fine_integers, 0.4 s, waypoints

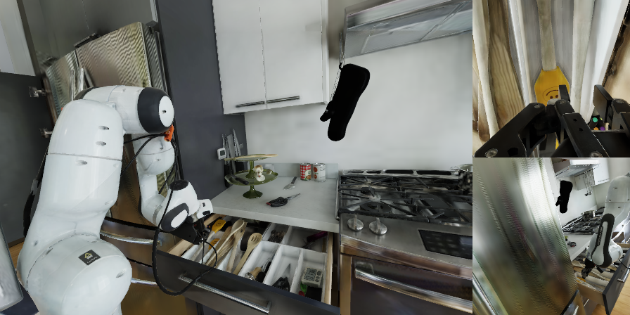R 510 137 -74, 41 13 -90, 1 99 15, 28. Camera -130 -414 431, 87 46 -17, 45 -89 -9
51027,13725,-7370,647,27111,2065,2847

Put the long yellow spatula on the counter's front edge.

53710,14383,-12421,596,27080,2086,2804
